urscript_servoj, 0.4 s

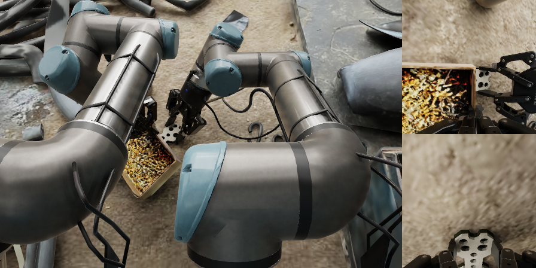R joints 92 -41 68 -97 -63 -128, 678 91 16, -32 44 -84, -82 -58 0, 50. L joints 84 -44 62 -298 114 -45, 622 136 103, 12 -44 -89, 56 -71 42, 4. Camera 151 -4 860, 52 2 -85, 2 -100 -1
servoj([1.5991, -0.7083, 1.1835, -1.6996, -1.1046, -2.2417]) # right
rq_move(109) # right
servoj([1.4638, -0.7763, 1.0806, -5.1992, 1.9983, -0.7767]) # left
rq_move(243) # left

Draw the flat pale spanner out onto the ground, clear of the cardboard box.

servoj([1.5558, -0.6911, 1.1516, -1.7080, -1.0877, -2.1868]) # right
rq_move(227) # right
rq_move(255) # left
